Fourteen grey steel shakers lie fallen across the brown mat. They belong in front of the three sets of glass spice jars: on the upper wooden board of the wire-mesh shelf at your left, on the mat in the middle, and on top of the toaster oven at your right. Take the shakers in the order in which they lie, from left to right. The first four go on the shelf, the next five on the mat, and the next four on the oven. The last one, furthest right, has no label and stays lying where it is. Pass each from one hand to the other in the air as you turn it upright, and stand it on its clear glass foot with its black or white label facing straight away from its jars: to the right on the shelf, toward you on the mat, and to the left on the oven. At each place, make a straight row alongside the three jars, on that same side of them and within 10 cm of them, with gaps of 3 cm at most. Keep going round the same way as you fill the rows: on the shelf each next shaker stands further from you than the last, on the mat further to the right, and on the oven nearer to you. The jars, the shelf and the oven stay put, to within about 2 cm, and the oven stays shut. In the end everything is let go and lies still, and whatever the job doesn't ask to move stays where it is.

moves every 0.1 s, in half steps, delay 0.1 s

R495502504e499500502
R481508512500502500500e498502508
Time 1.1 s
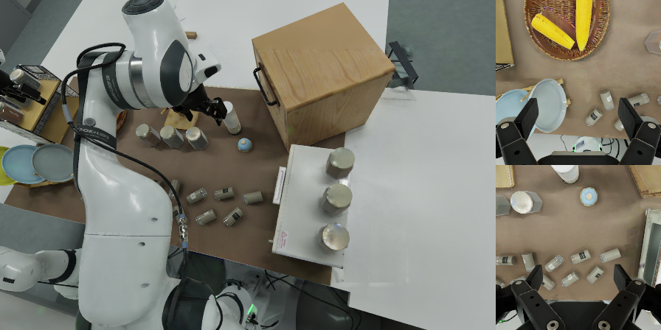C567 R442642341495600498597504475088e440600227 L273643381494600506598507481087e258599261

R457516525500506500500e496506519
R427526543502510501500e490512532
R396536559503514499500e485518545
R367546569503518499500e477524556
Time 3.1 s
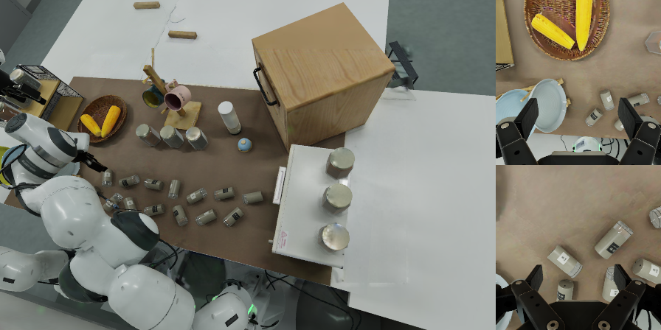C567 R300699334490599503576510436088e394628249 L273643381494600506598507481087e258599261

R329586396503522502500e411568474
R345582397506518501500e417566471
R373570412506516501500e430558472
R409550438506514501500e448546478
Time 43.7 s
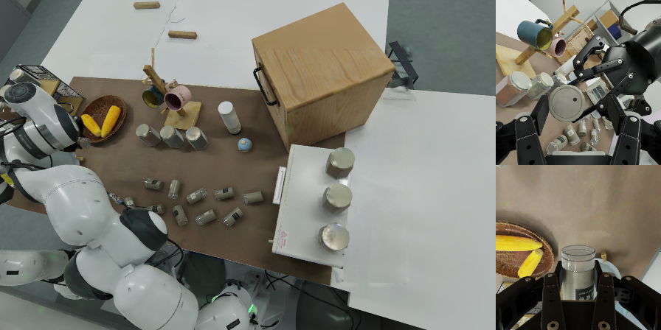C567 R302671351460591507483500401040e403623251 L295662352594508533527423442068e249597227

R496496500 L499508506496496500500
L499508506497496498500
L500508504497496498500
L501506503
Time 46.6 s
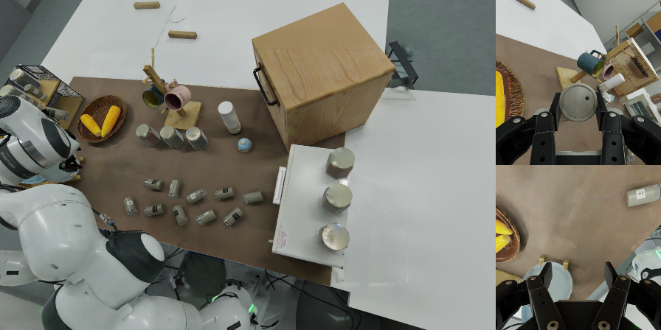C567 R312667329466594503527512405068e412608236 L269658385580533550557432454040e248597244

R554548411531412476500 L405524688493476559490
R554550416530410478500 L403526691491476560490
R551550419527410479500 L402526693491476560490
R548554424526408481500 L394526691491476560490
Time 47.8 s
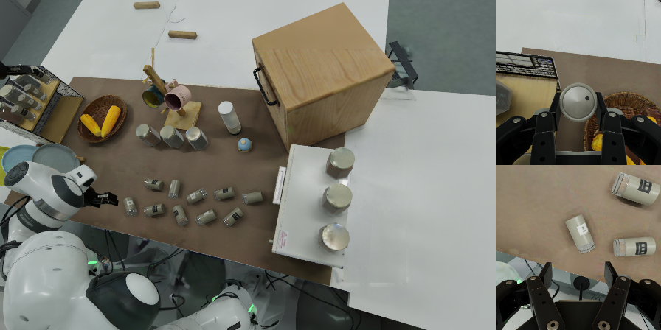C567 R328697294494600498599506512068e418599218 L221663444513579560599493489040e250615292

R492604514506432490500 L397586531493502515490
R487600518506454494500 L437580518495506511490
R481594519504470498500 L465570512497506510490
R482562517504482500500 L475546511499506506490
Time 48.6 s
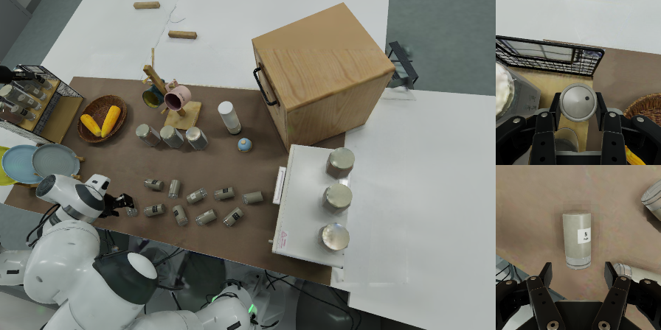C567 R329718293500600497590501544068e414603226 L208675449507582557600497492040e246624300

R484496518506494501500 L475518503501506505490
R486496515504494500500 L476518504501506505490
R488498512 L482514503
R491500511 L491508504
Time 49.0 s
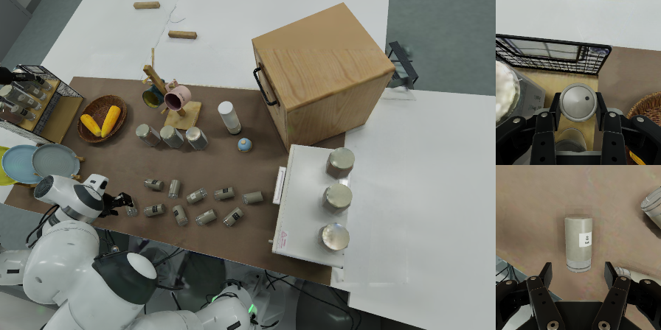C567 R328718294500600500589500546068e414603226 L205677449506582557599500490040e245624300

R495502509 L500500504
R499504506 L503500502
R501504503
hold
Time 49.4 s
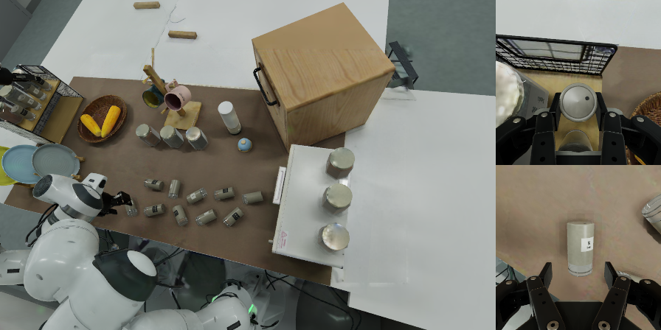C567 R327718295500600500588500547068e413603227 L205678449506582557599500489040e244625301

hold
R502496497
R502496497
R504496498
R504498498
R504498498
R504498498
R504498498
R504498498
R504498498
R504498498
R504498498
R503498499
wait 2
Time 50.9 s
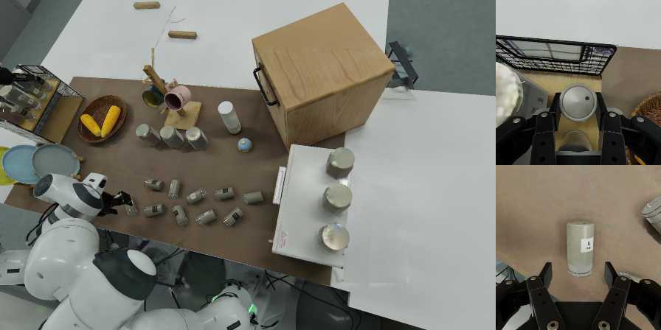C567 R328718295500600500588500547068e413604228 L205678449506582557599500489040e244625301

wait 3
R503522499 L501504498
R502544501 L501510498
R502558501 L501510498498500499514
R495568504 L501510498498500499512
R490566505 L501482498498500499512
R487562506 L501456498498500499509
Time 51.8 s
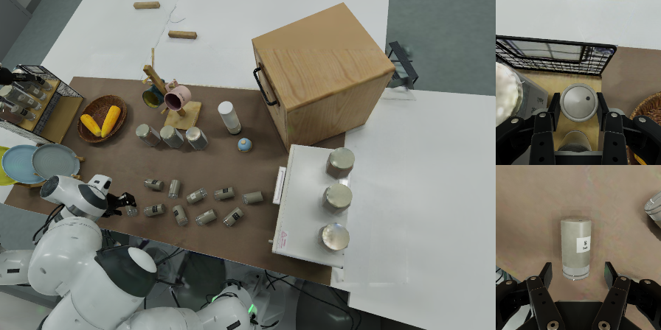C567 R329723294502600499588499548068e412605229 L205678449506582558599500489047e244625301

R487548506504504505500 L531420491497498498515
R487538506504504505500 L560394482495498497516
R488526504504504505460 L607410467485498493516
R488518504502502504460 L642434451477498491500
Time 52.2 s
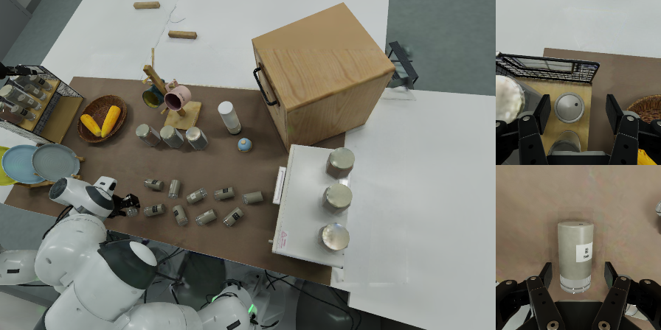C567 R329729295501600499588499548068e411606232 L210667450508581558599498489066e246623300

R488514504502502504460 L654464427466496486500
R488512504502502504460 L654482408459494482500
R488486504502502504460 L637490386455490482500
R488460504502502504460 L624488372452490483500
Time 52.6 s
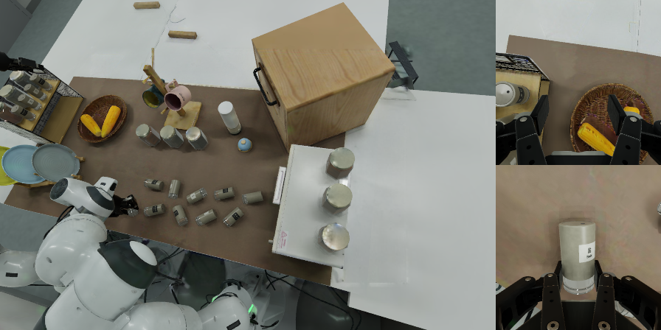C567 R329729295501600499588499548040e411606231 L238659440517589543599486490068e252618295

R488410504504502505460 L614486359451490484500
R489364503506502506490 L610486349451490484500
R491332506513502510490 L607486343453490485500
R493318512519500514490 L608488341453490485500
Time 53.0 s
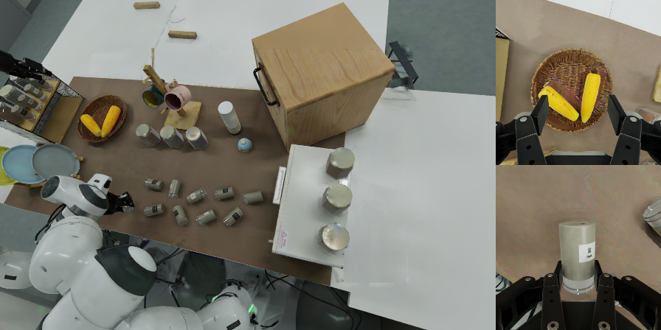C567 R328720297500600503588499547040e413604228 L255656424524594525597476497068e255614290

R493330535526496518490 L609488339452490487500
R493346559530494520490 L610488338451490489500
R491374593531494521490 L611488340450490491500
R484398623533494522490 L610488342451490492500
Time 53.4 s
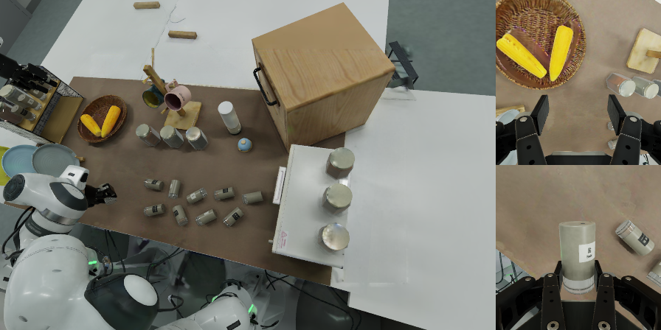C567 R326694303492598517588499547040e418599217 L273653403531595503595468508068e258609283

R480424649535494523490 L610488345451490492500
R474440662538494523490 L612488346451490492500
R469452671538494523490 L614496347453492493500
R464460672536492522490 L613504349455492494500
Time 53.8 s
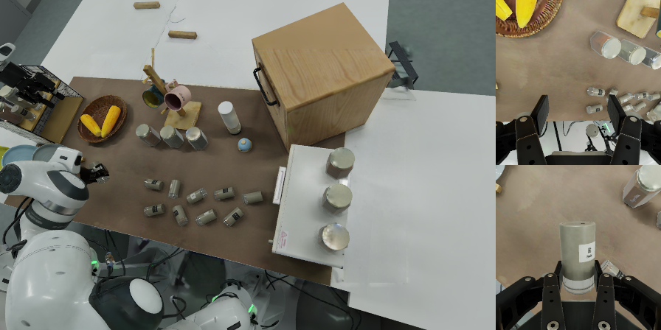C567 R325680325480590537588500548040e420599218 L293651379537590478592468520068e260606277

R463468653529492518490 L611532355464492494500
R466472634524494515490 L609554358470494496500
R470482592515494509490 L587578380480494498500
R475486557510494506490 L569594406491494499500
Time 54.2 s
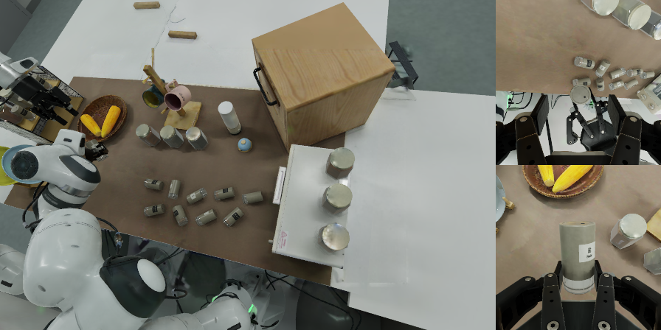C567 R322676343473583548587500549040e418602226 L310656361539584463592470526068e261603270

R480490532505494503490 L545588429498494499500
R485490521505496503490 L530578446501494498500
R489492519503496502490 L516548463503494499500
R490494517 L506524475504496500500
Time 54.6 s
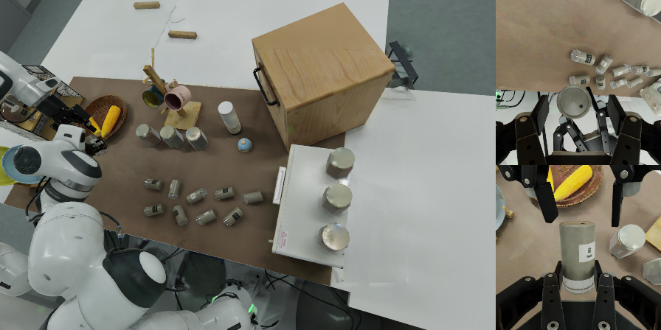C567 R321676345472583549587500549040e417603229 L317668353539583461591471528068e261601265

R492498514 L499506486505496499500
R493500512 L500500493505496499500
R496502507 L499498495504496500500
hold
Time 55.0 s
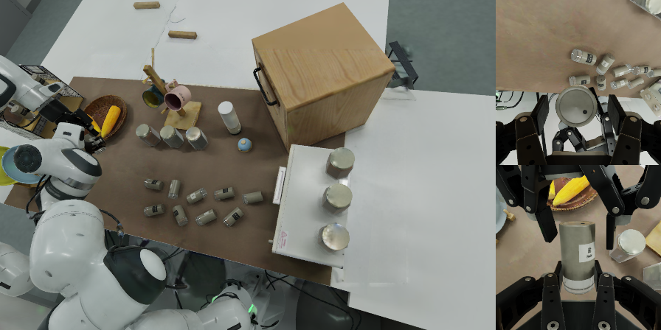C567 R320675347471582550586500550040e416603230 L317669352539583461591470529068e260600263

hold
R500498496
R500498496
R502498497
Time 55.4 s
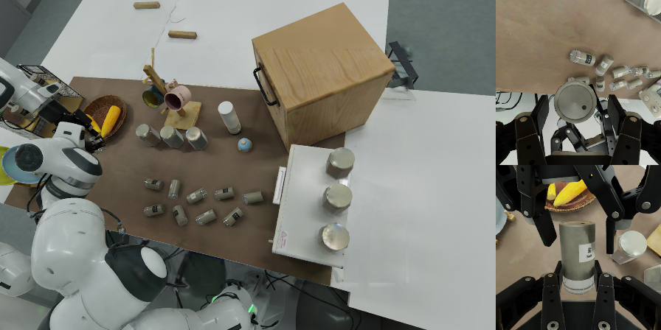C567 R319675347470582549586500551040e416604230 L317669351540584463591469530068e260599261

R504498498
R504498498
R504498498
R504498498
R502498497
R502498497
R502498497
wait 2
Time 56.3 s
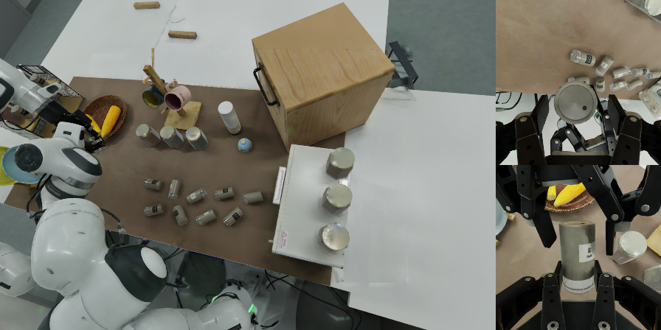C567 R319675347470582549586500551040e416604230 L317669351540584463591470530068e260599260

R502502497
R502502497
R502504497
R502504497
R502504497
R502504497
R502502497
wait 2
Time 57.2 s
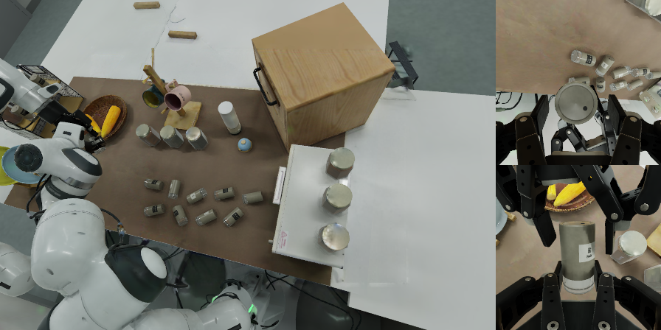C567 R320675347471582549586500551040e416604230 L316669351540584463591470530068e260599261

hold
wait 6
L495496504
L491490511
L492492509500500500460
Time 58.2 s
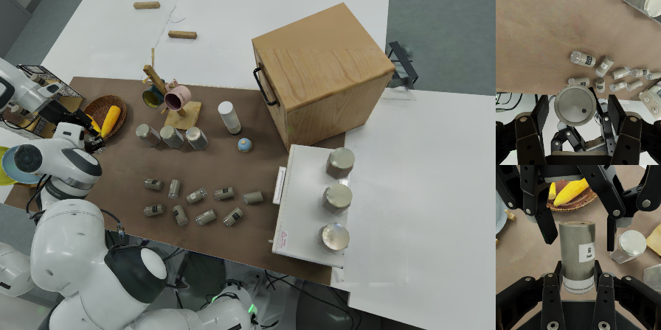C567 R320675347471582549586500551040e416604230 L317669352540584464591470529068e260599261

L491494506498500499460
L492496502498500499460
L491498499498500499460
R496500500 L497496501499500497460
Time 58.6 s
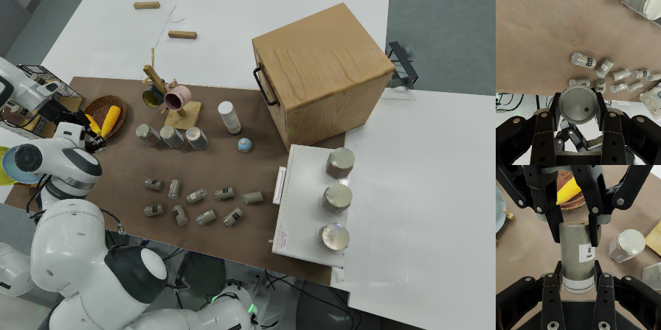C567 R320675347471582549586500550040e416603230 L316669353539585464591470529040e260600262

R496500500 L498496499499500497460
R496500500502500501528 L497496501499500497460
R496500500502500501528 L497496501
R502480489502500501528 L487482518
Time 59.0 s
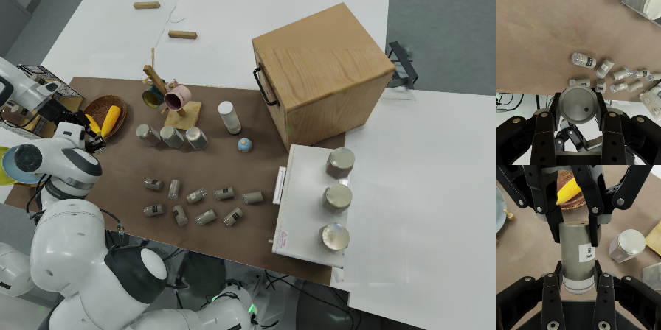C567 R320675347471582549586500550042e417603230 L316669353539585464591471529040e260600262

R511462478502500501523 L479470534
R531458465498506503511 L493480543507510492490
R547464449492510505500 L511498547515518490490
R564490441479530511500 L538528530534540483490
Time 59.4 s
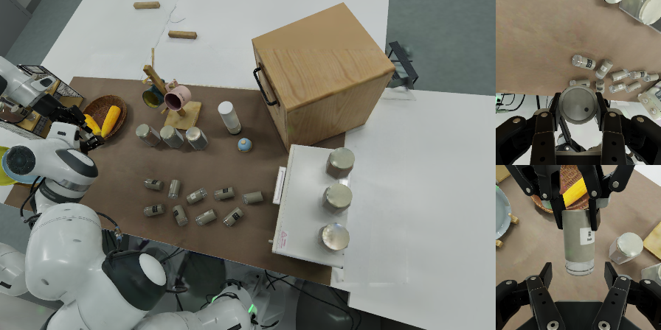C567 R320670345470581551587500550068e418602226 L313666357540585465591469528040e260600264

R575512438468546518500 L556548515552558476490
R579532443458566523500 L569562502567570475490
R579544447453580528500 L570568484574578475490
R577552453450590528500 L563568470578580479490
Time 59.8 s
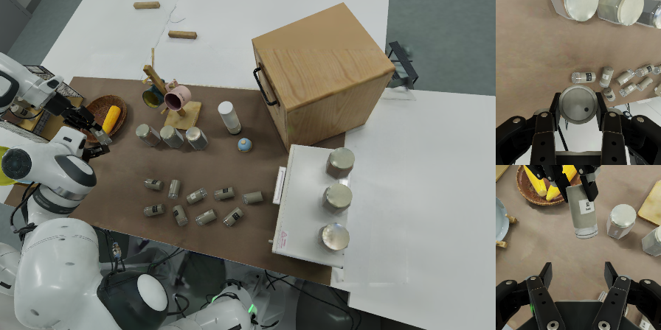C567 R328670336474585545595514528068e421599219 L320672363540588475590457494040e262601264

R573556457450594528500 L551568463580582483490
R566560461451598527500 L539570463582584489490
R561564462453600523500 L531572465583584494490
R553570467454602521500 L521578469583584499490
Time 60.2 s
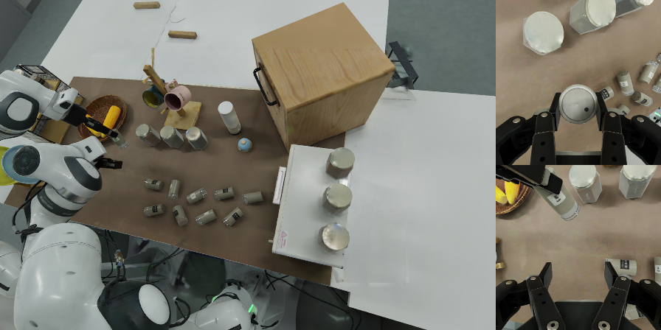C567 R339679329482592534591528470068e423598216 L330684363542591495570464438040e261599257

R545574469456604518500 L515580472581582505490
R535578477458604515500 L507582476567566505490
R526582483459606513500 L501582482551552505490
R517588492462606509500 L497588486531532503490
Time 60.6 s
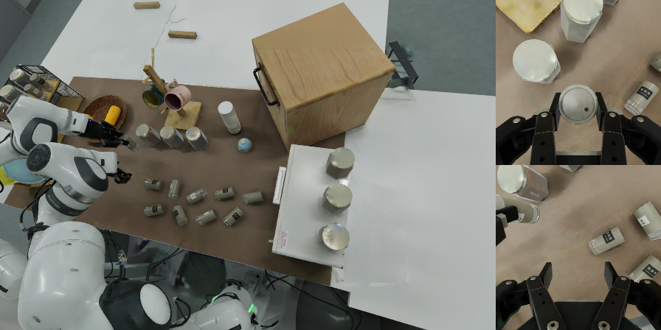C567 R345687325490596524565525428068e423598217 L333695362541591510545489411040e261598253

R509592496461606507500 L497598493520518502490
R501592503463606503500 L500596496511508502490
R493590508467606501500 L505592496509504501490
R487590511472590500500 L506574494506502501490
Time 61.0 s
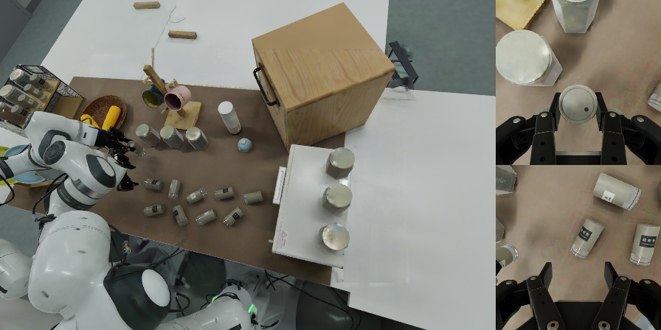C567 R348700322497599512517512402068e420600223 L332708362541590514537497407040e263599256

R484590511476576497500 L506558494506502501490
R484588511482550499500 L505532491506502501490
R486582512487532499500 L505514491505502499490
R487558513493516500500 L503504490505502499490
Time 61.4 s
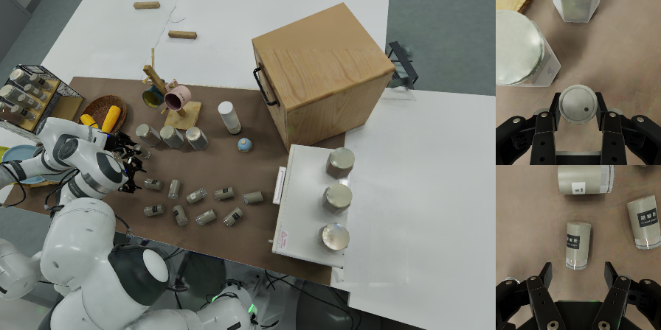C567 R348712322501600503482503402068e417604231 L332717363540590514537498407040e267600260

R486534515496508502500 L503500490505502499490
R487516518 L502500489
R488506516 L502500489
R488506516 L502500489
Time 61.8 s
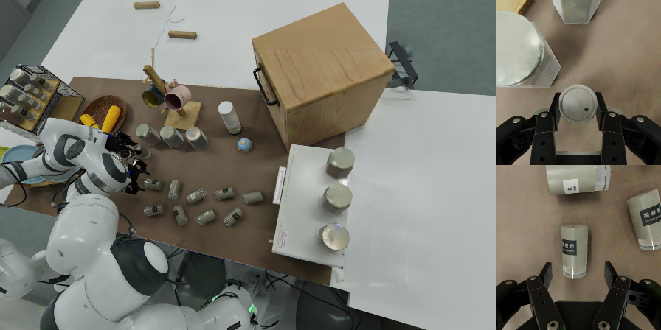C567 R348717322502600500478500403068e415606234 L333717363541590514536498407040e267600261

R489508514 L500500488
R488508512 L497500489
R490510508 L497500489
R492508505 L496500491
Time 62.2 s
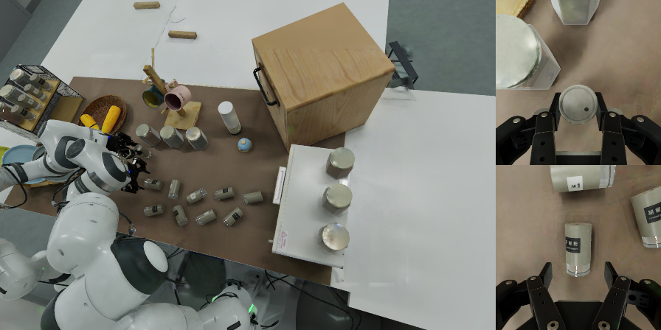C567 R347717323501600501477501403068e415606234 L333717362541590516536500407040e267600260

R495504501 L497500493
hold
R499496497
R501496498
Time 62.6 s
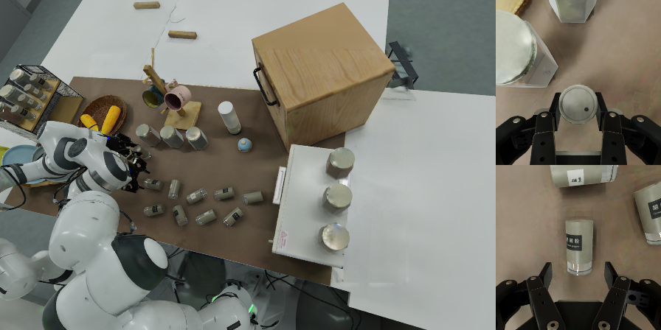C567 R346718324500600500476500403068e414607236 L333717361541590516536500407040e266600259

R502496497
R504498498
R504498498
R504498498
R504498498
R504498498
R504498498
R504498498
R502498497
R502498497
R502498497
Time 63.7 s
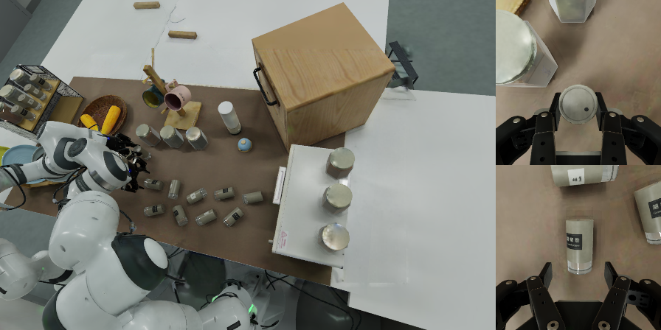C567 R346718324500600500477500403068e414607236 L333717361541590516536500407040e266600259

R502498497
R503500495
R503500495
R503502495
R502502497
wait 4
R501520498 L501504503
R503542499 L501510503
R502556501 L501510503500500500514
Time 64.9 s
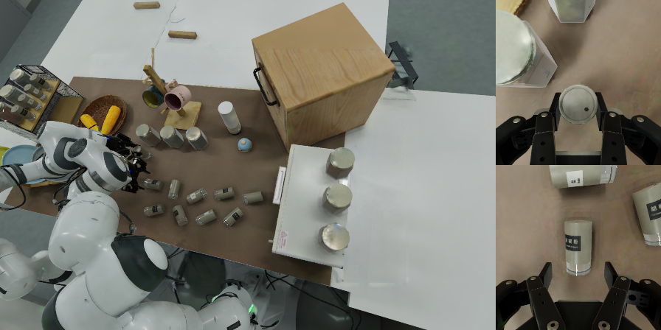C567 R347719323501600500477500403068e414607235 L333717361541590516536500407040e266600259

R496564507 L501510503500500500512
R493564512 L501486503500500500512
R492558514 L501464503500500500509
R491546515 L498444503
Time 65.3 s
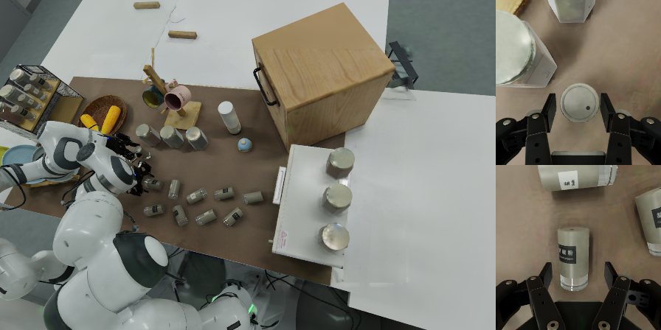C567 R348726322501600498477499403068e414608237 L333717361541590515535500406052e266600259

R491536515 L492430502
R491524515504500500460 L481428500498502499516
R491518515504500500460 L475434499497504498516
R491514515504500500460 L469440500491508495516
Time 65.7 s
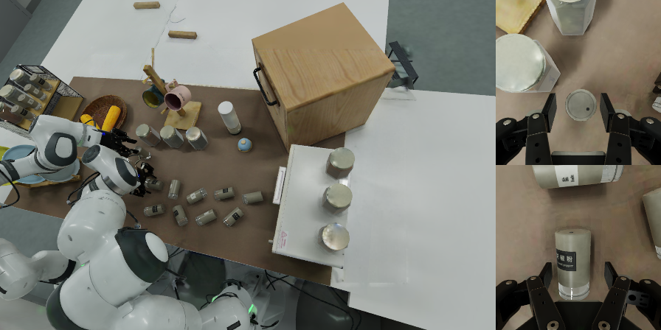C567 R348730322501600498477498403053e413609239 L333707362543589514534498406064e263599256

R491512515504500500460 L466446503488512493500
R492486514504500500460 L465450504484518488500
R492460514504500500460 L465450507483524485500
R492432514504500500460 L469452509482526480500
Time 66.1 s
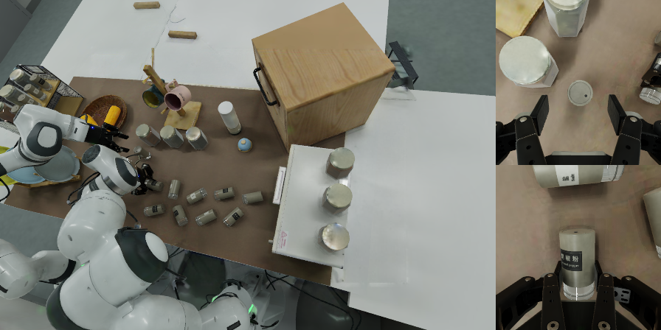C567 R347729322500600498477499403040e413608238 L329699361548587503526489404068e261598255

R494408513 L471454513483526478500
R496398507504484500490 L474460517481526477500
R498398503506470501490 L473466521481526477500
R497402501512444503490 L474468524481526477500
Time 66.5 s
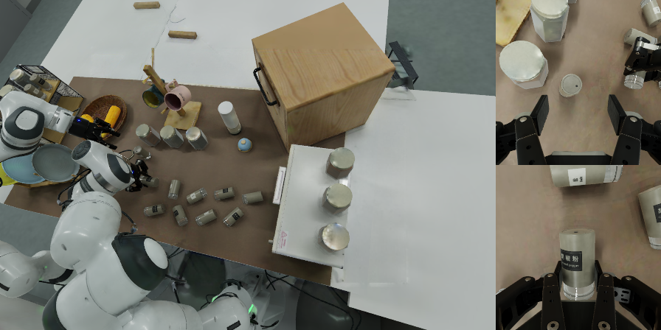C567 R347719324499600502480501402040e414606235 L324692360557582489513478403068e259599258

R496406500516424505490 L474470527481526477500
R493410500521408504490 L473472528482526475500
R493414500527402502490 L472472530482526475500
R489418507531398500490 L471474529482526475500
